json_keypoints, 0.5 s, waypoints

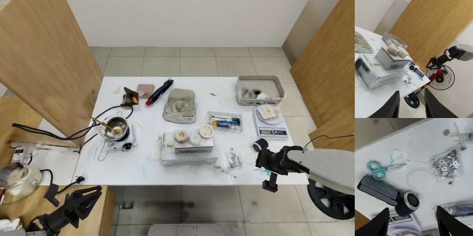R 386 -303 147, 25 -5 -97, 36 93 4, 56. L 262 315 250, 60 -80 7, -64 -42 64, 29. Base. Head 0 58. Camera 160 59 856, 53 0 -85, -1 -100 0
{"right": {"points": [356.1, -296.5, 263.4, 372.0, -338.5, 145.8, 399.2, -267.4, 148.8]}, "left": {"points": [190.7, 410.8, 242.0, 246.6, 304.4, 265.7, 278.0, 325.2, 234.3]}, "base": [0.0, 0.0, 0.000], "head": [0.000, 1.010]}

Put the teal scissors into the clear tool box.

{"right": {"points": [317.5, -358.2, 245.4, 345.4, -400.0, 130.1, 360.0, -325.9, 131.5]}, "left": {"points": [190.9, 410.8, 242.0, 246.6, 304.3, 265.9, 278.3, 325.3, 234.2]}}
